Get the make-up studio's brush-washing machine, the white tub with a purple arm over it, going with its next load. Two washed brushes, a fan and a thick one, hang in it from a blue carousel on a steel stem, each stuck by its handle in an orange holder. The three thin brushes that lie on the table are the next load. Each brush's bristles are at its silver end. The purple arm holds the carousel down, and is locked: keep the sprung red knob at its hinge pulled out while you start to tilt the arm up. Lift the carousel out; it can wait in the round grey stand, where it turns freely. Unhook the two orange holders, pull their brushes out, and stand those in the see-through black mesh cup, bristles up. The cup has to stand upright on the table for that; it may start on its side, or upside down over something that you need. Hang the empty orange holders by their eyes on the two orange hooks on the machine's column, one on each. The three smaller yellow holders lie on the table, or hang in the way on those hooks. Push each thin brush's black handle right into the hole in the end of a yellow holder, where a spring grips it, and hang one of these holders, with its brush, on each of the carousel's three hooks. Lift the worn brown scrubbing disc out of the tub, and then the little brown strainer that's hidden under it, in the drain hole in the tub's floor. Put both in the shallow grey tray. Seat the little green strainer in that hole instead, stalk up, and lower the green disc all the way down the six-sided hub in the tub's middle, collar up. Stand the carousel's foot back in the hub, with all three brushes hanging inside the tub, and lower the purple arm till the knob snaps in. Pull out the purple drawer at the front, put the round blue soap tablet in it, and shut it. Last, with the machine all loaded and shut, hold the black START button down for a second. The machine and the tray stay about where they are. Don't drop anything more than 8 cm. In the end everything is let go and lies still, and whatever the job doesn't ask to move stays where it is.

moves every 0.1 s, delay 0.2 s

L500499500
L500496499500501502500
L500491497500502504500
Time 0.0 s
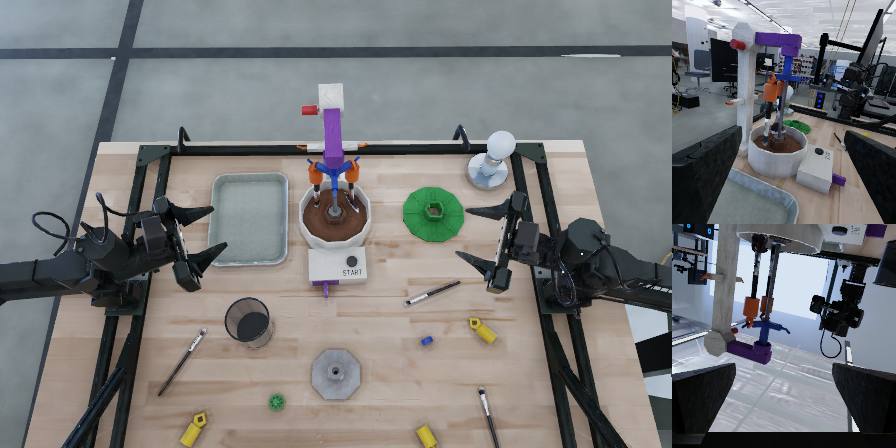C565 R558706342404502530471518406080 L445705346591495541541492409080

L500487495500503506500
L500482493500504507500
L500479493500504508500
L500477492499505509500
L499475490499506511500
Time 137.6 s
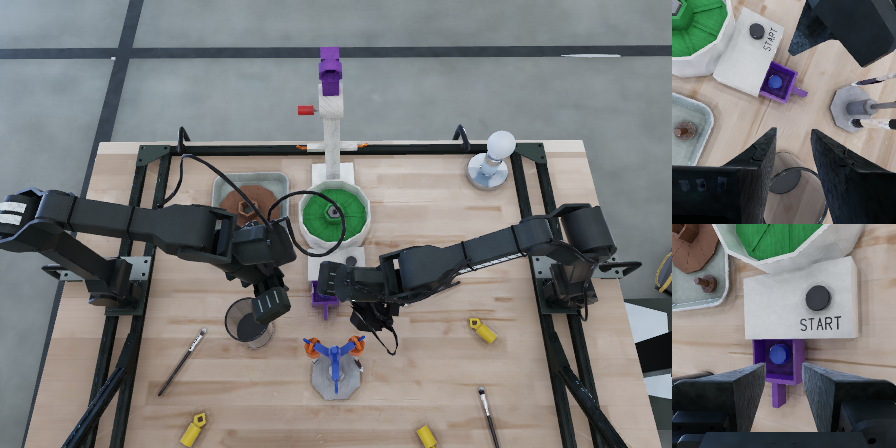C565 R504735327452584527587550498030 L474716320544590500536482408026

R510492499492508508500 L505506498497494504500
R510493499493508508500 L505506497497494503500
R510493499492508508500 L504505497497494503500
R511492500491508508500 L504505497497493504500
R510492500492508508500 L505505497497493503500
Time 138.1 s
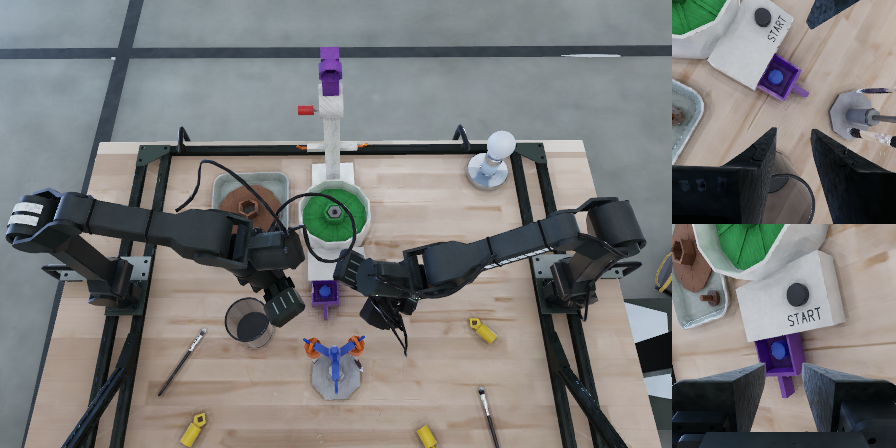C565 R509731327445580524578560480030 L476719319538592500547480414026

R510492499492507508500 L504506498498494503500
R511491499492507508500 L504506498498494504500
R512492498491507507500 L505505497497493504500
R512492499491507507500 L504506497497493503500
R512490499491507508500 L504505497498493503500
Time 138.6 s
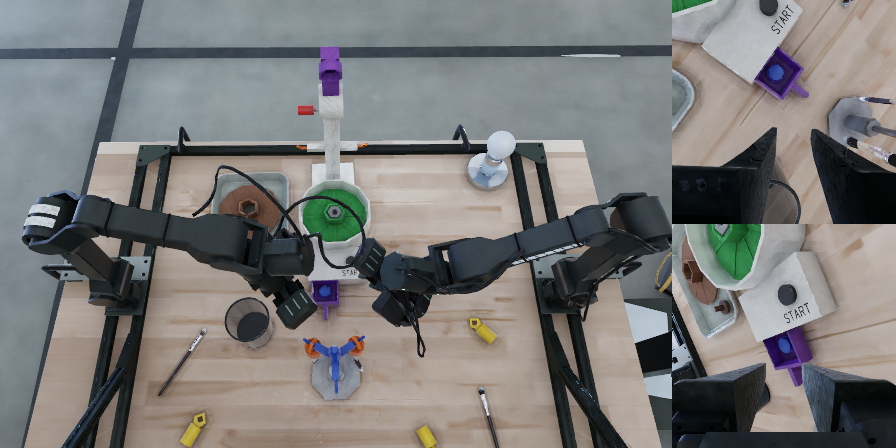C565 R514727326438575522565565461030 L478722317533595500558480421026

R512490499491507508500 L505505497498494503500
R507494499494504505500 L503503498498496502500
R507495499494504505500 L503504499499496502500
R510493500492505506500 L503505498499495503500
R512491500490506507500 L504506498498493504500
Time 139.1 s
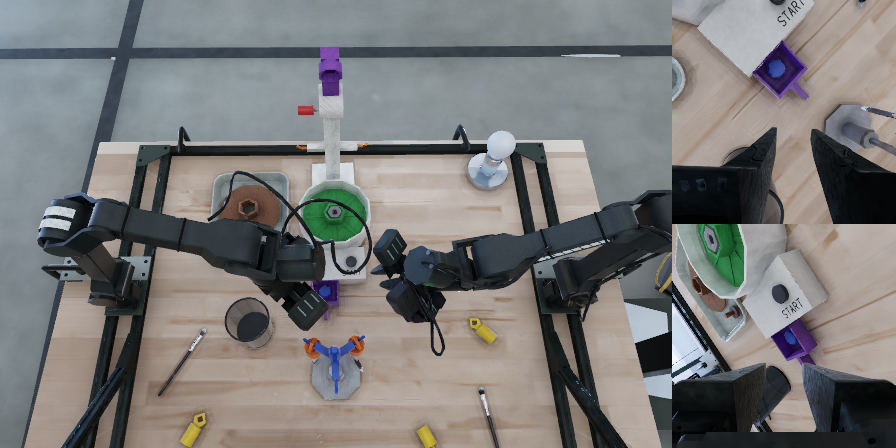C565 R519724326432570519553566446030 L480725316528596500566480428026

R507494499494504504500 L503503498499495502500
R507494499494504504500 L503503498499495502500
R510492499492505506500 L503504497499495503500
R513491499490506507500 L504505498499493503500
R507494499493504505500 L503503499499495502500
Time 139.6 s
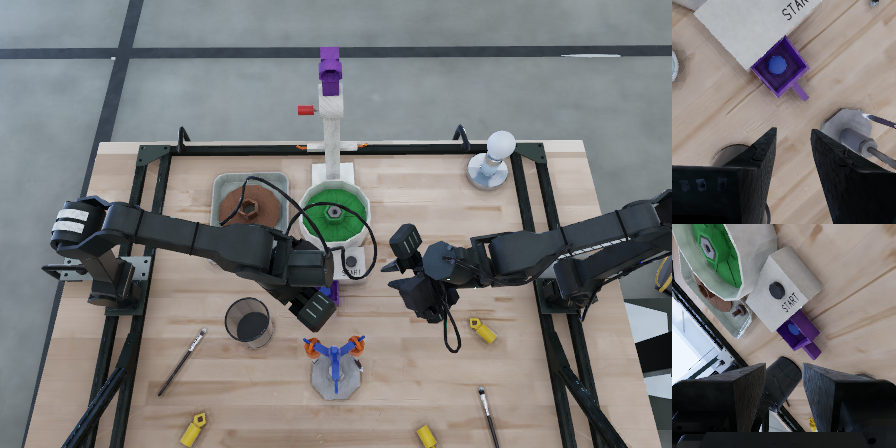C565 R524720326427566517542563434030 L482727315524597500574482435026

R507495499493503504500 L503504499499496502500
R510492499492504506500 L504504498499495503500
R512491499490505507500 L504506497499493504500
R508494499493504505500 L503503498499495502500
R507494500493504504500 L502504498499496502500
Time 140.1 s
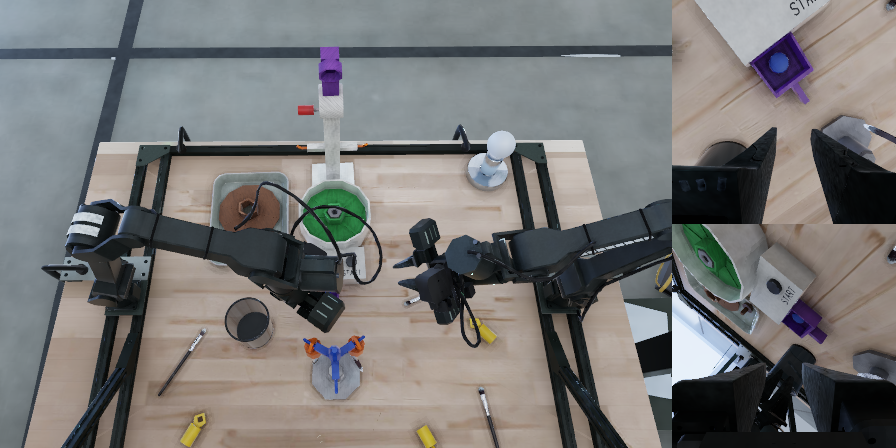C565 R529716325422561514530556423030 L484729314519598501580485442026

R510492499491504505500 L504504498499495502500
R512490499489504507500 L505506497499493503500
R508494499493503505500 L503503498500495502500
R508494499493503504500 L502504498500496503500
R510492499491503505500 L504504498499495503500
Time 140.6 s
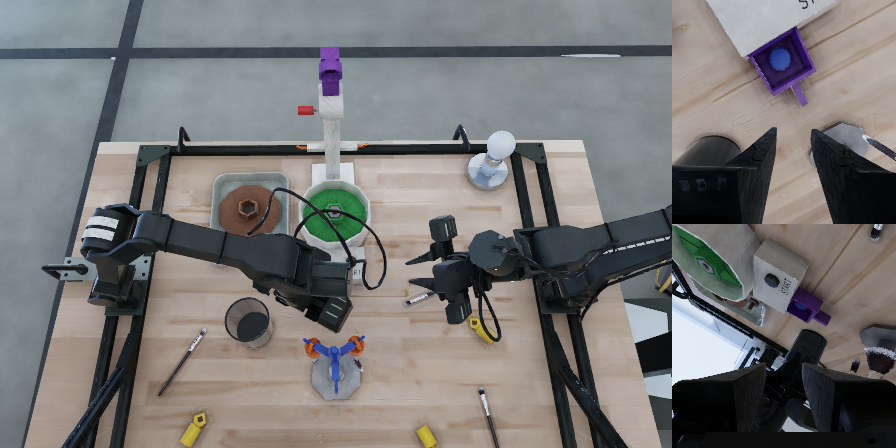C565 R533713325417555512519546413030 L486732313515599501586487451026

R512491500490504506500 L504506497499494503500
R508494499493503504500 L503504498499495502500
R508494499493502504500 L503504498499495502500
R510492499491502505500 L504504498500495502500
R512491499490503505500 L504505497500494503500
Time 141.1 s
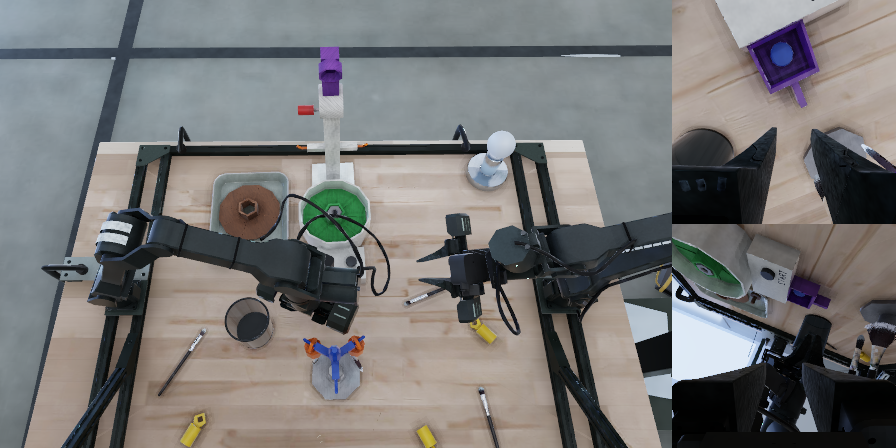C565 R538709325414550510510536407030 L487734312510599501591491458026

R510492499492503504500 L503504498499495503500
R510492500492503504500 L503504498499495502500
R511492500491502505500 L504505498500495502500
R512491499491502505500 L504505498500495503500
R512491498491502505500 L504505497500494503500
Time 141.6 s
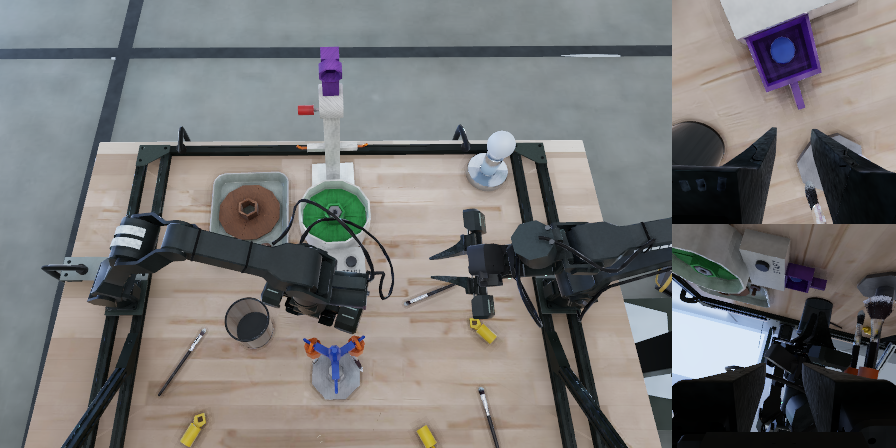C565 R543705324410544507503523403030 L489736310506600501594494467026

R507494499495501503500 L502503498500496502500
R507495500496501502500 L502503498
R509492499496501502500 L502504498500498501500
R510490498495501502500 L503505497500497501500
R509490499495501502500 L503504498500497501500
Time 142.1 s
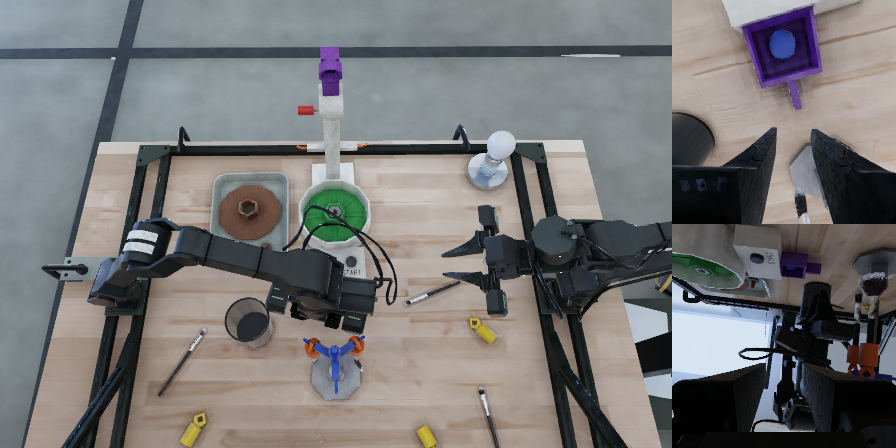C565 R547702324408539505499512401030 L490739309503600501596498473026

R509492500496500502500 L502504498500498502500
R508493499496500502500 L502503498500498502500
R507493499496500502500 L502503499
R506494499497501502500 L502502498500498500500
R505495500 L501502499
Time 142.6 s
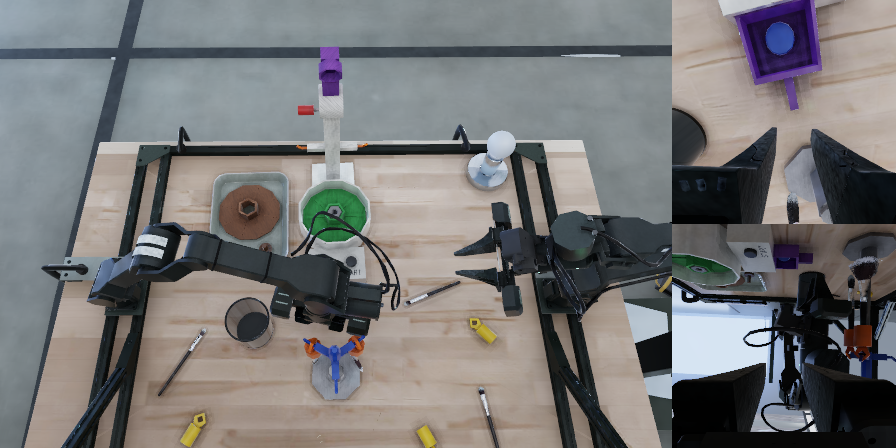C565 R552698323407536503498504400030 L492741308500600501597500477026

R504495499 L501502499
R504495500500499500500 L501503499
R504495499 L501502499
R504495500 L501502499500501500500
R504495499
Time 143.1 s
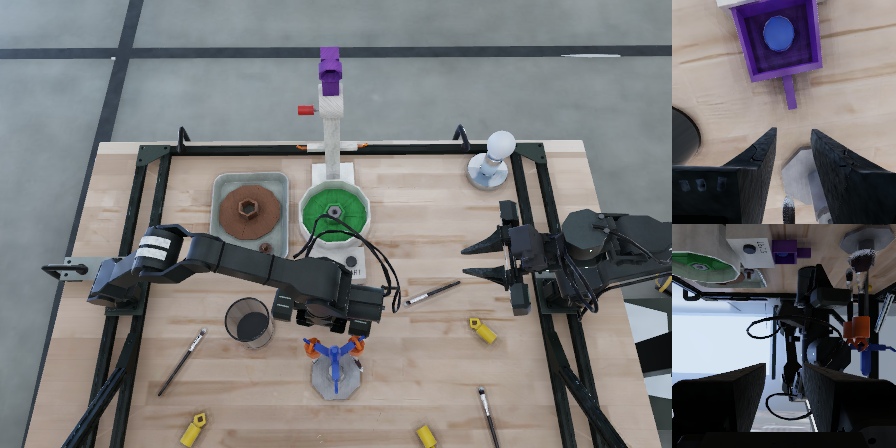C565 R554695323407535503498502400030 L492742308500600501598500479026

R503496500 L500502499
R503497499 L500502499
R503496500 L500502499
R504495500 L501501499
R504495500499499500500 L501502499
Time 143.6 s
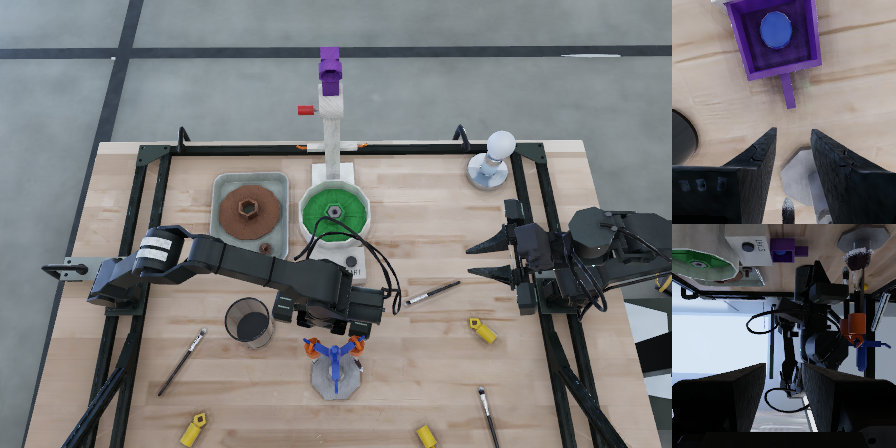C565 R556693323407535502499502400030 L492743307500600501598500478026

R503495499 L501502499
R503496500 L501502499
R503496499
R502498500
hold
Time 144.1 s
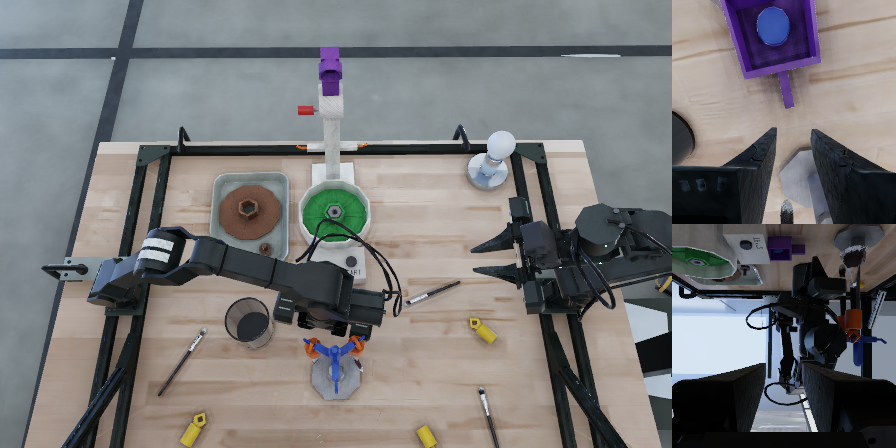C565 R557691323407536501500502400030 L493744307500600501597500478026

hold
hold
L500506500500501500474
L500513500500501500474
L500516500500500501486
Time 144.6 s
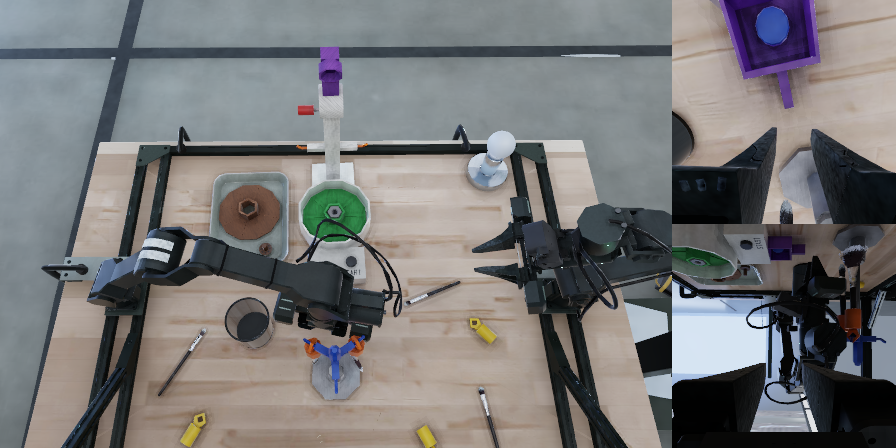C565 R558691322407536501500502400030 L493744306500600501598500478020

L500515500
L499509506
L499505512
L500501514
L500501512
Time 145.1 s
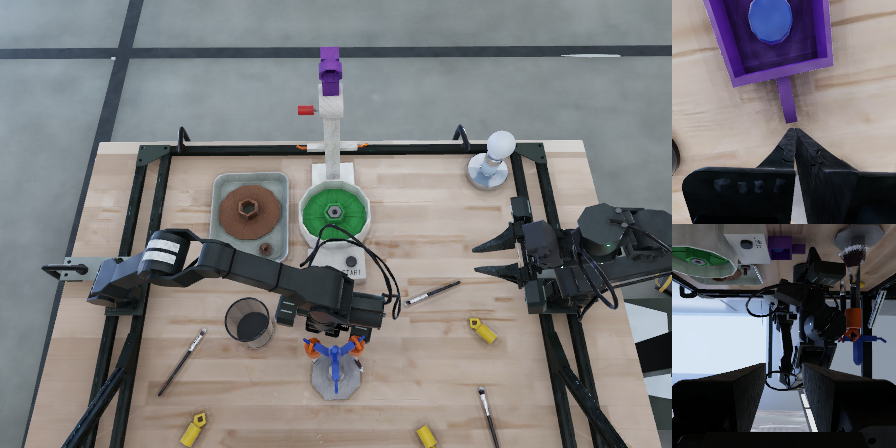C565 R558691323406535501500502400030 L493750308499600501598501478000

L499501511
L499501510
L499501509
L500501509
L500501507
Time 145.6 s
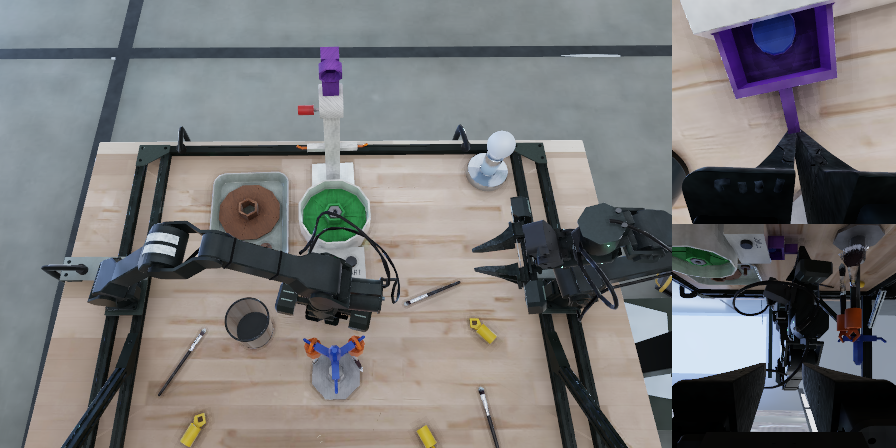C565 R558691323406535501500502400030 L492751313499600501598501478000

L499500506
L499500506
L500499506
L500500506
L500500506
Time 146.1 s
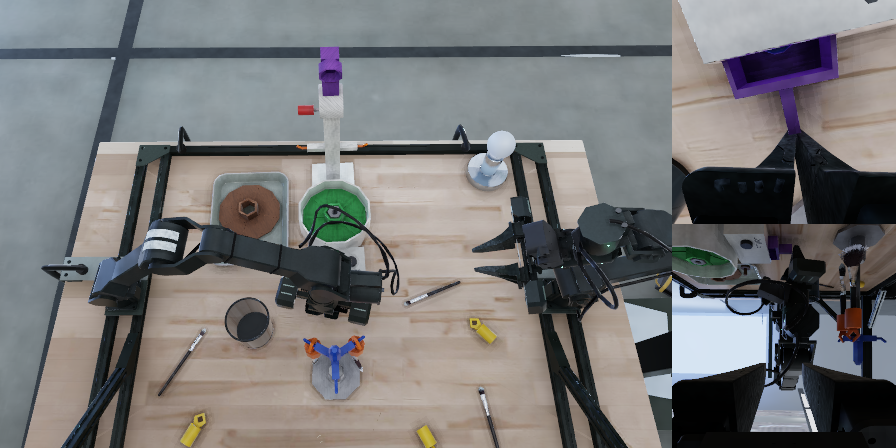C565 R558691323406535501500502400030 L492751316499600501598501478000

L499500506
L500500506
L499500506
L500500506
L500499506
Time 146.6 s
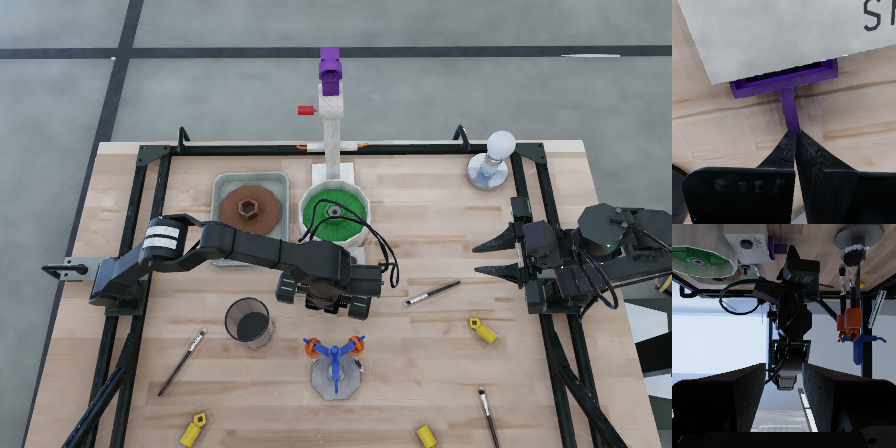C565 R558691323406535501500502400030 L492751319499600501598501478000

L500499506
L499500506
L499500504
L500500502
hold
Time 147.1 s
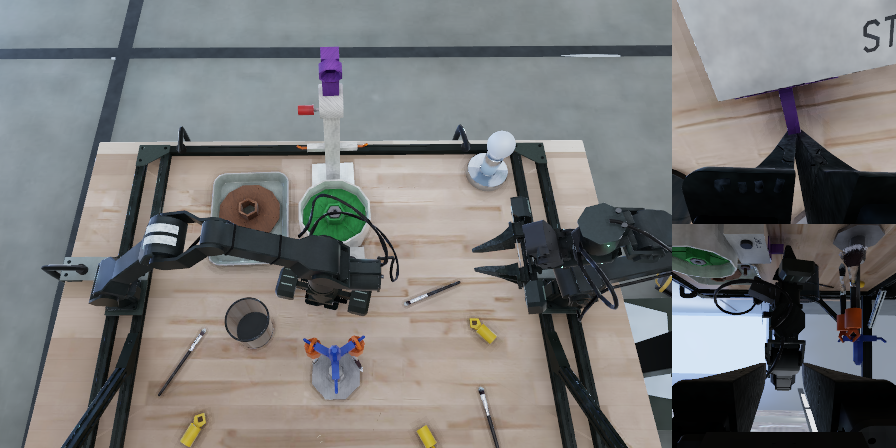C565 R558691323406535501500502400030 L492751321499600500597501478000

L500499502
L500500502
L500500502
L500500502
L500500502
L500500502
L500500502
L500500502
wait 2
L500491496
L500483491
L500475493
L499472495
L500482498
L499494499
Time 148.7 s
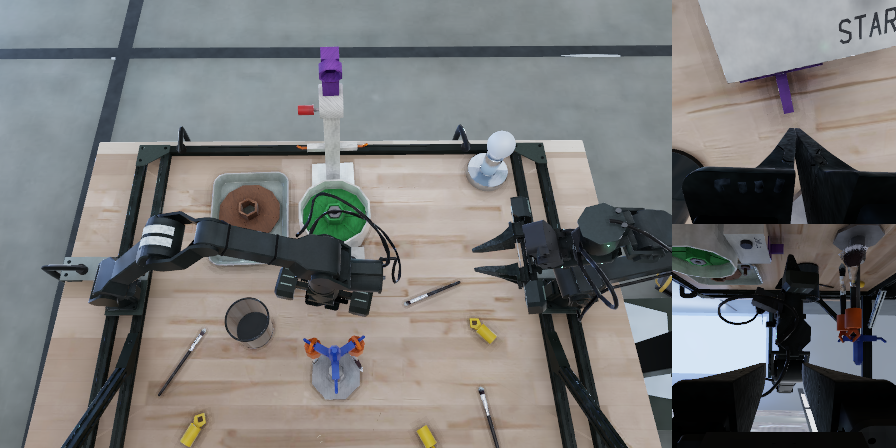C565 R558691323406535501500502400030 L493744319500600501598501478000

hold
hold
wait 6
L506500500500503497500
L522502502502510492500
L540503504505517486500
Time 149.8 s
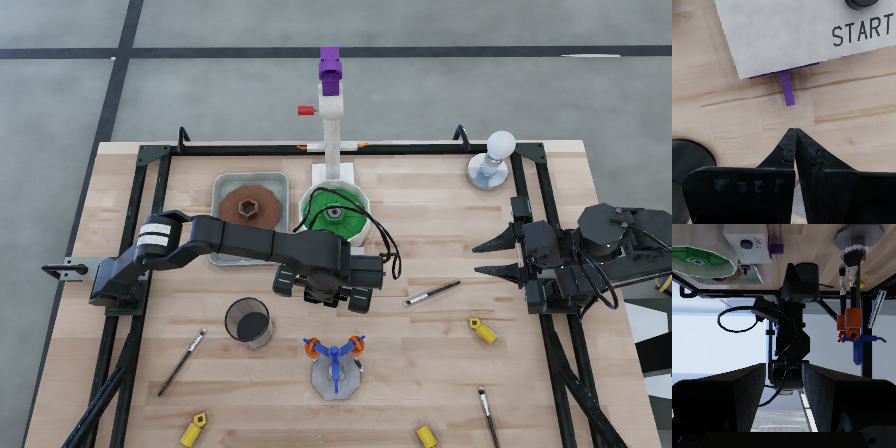C565 R558691323406535501500502400030 L492741319500600501597500478000

L552501505509522482500
L553499505510523482500
L546498505510519485500
L531497503507512489500
L513499501503505496500
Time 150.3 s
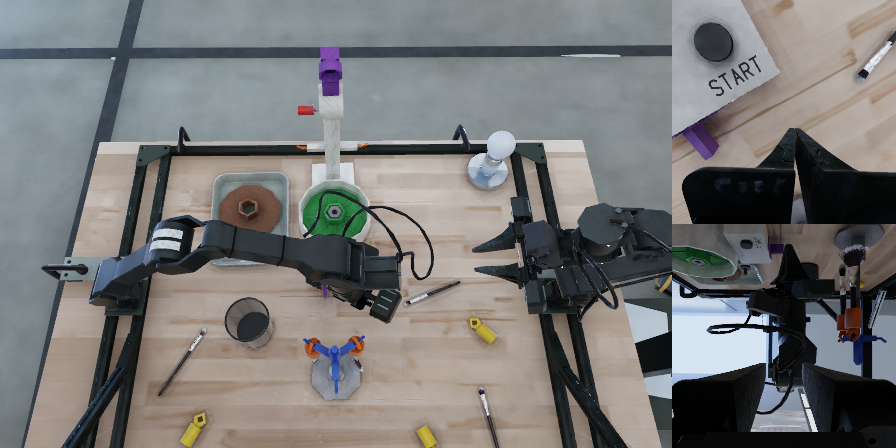C565 R558691323406535501500502400030 L513742321526596508583482447000

L502500500
hold
hold
hold
hold
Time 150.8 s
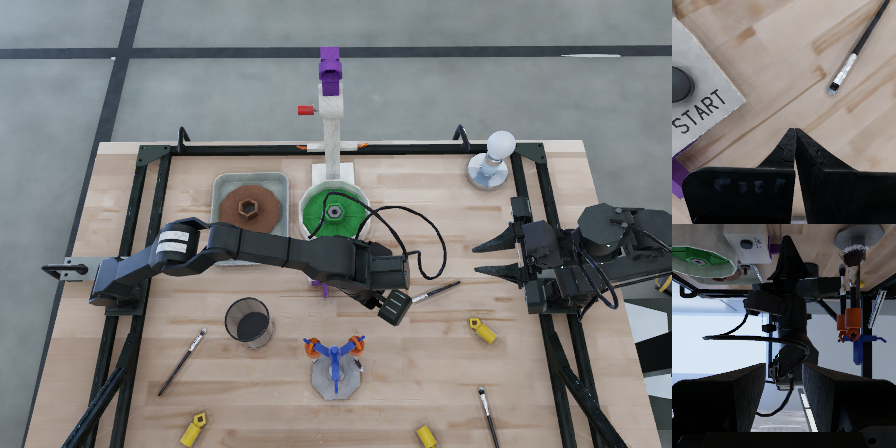C565 R558691323406535501500502400030 L518742322532594510578480440000

L505501501502502498500
L518504502506507494500
L534507506511512489500
L547508507516517485500
L554506508520519483500
L554504509523518483500
L549501509524516484500
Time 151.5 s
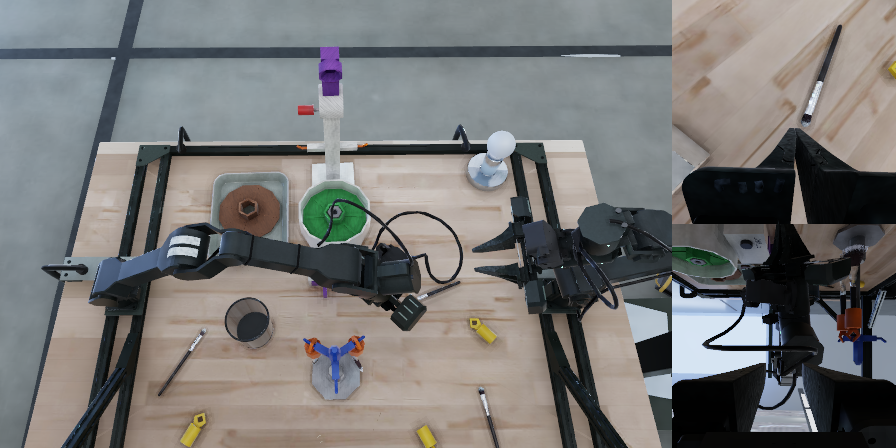C565 R558691323406535501500502400030 L533745324549585517562479424000

L541500508522513487500
L530499506518509490500
L518499503512505494500
L507500501505501497500
hold
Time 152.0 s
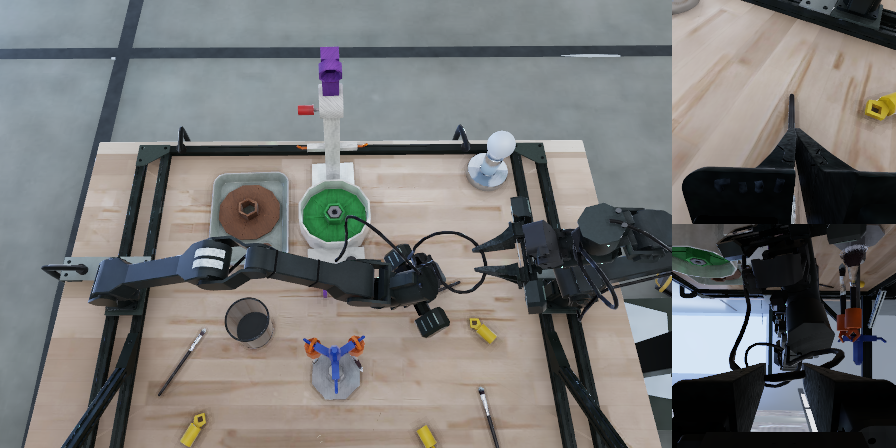C565 R558691323406535501500502400030 L553746328571564529538499408000

hold
hold
hold
L500501500500500500520
L499503500500500500520
L499506500500500501515
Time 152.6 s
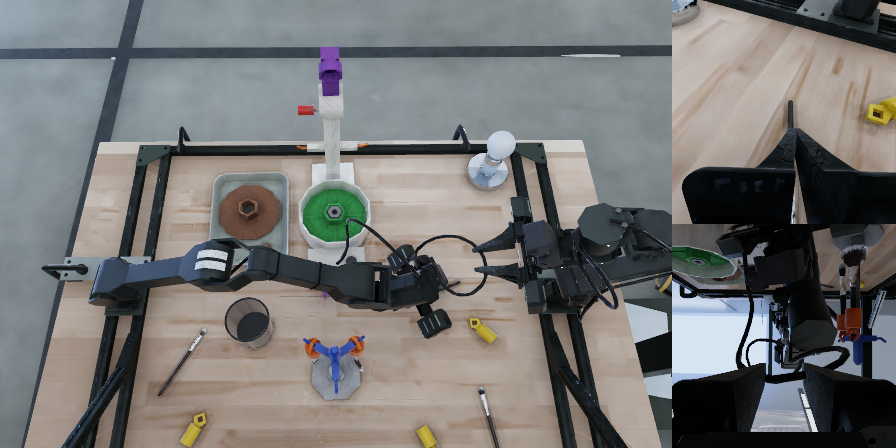C565 R558691323406535501500502400030 L554746328573562530538501407002

L499505500
L500504500
L499506500
L499506499
L499506499
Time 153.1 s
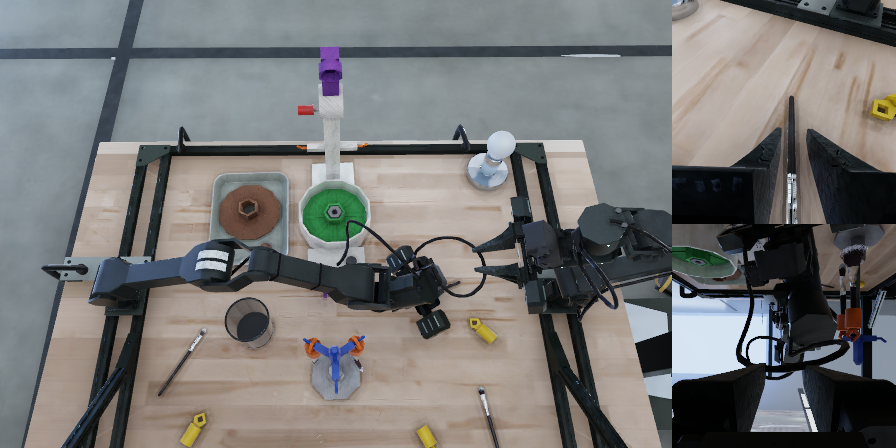C565 R558691323406535501500502400030 L554748328572562530538501407019

L499505499
L499506500
L500505500
L500505500
L500506500
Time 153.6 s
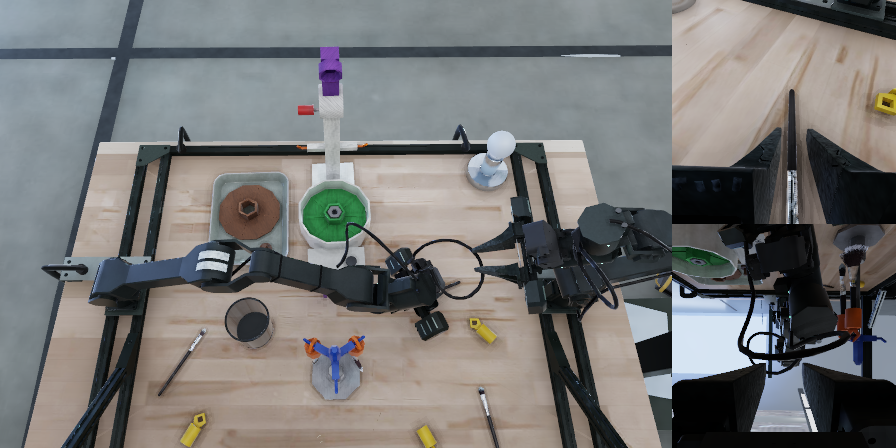C565 R558691323406535501500502400030 L553750328572562530538501407019

L500506500
L500505500
L500503500
L500504500
L499505500
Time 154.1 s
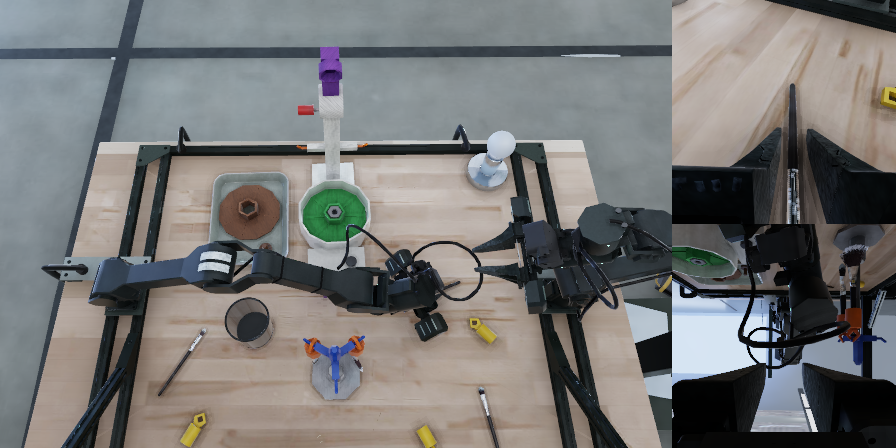C565 R558691323406535501500502400030 L553753328572562530538501407019

L499504500
L500504500
hold
hold
hold
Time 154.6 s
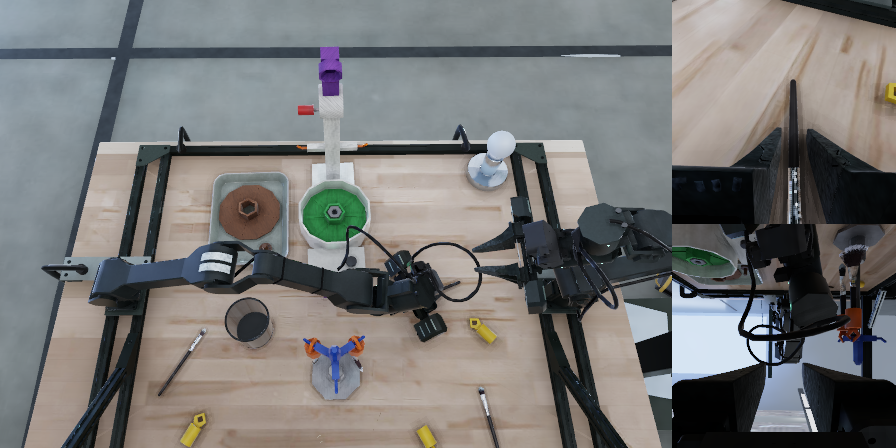C565 R558691323406535501500502400030 L553754328572562530538501407019

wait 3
L500501500
L500502500
L499503500
L499503500
L499503500
L500500500
hold
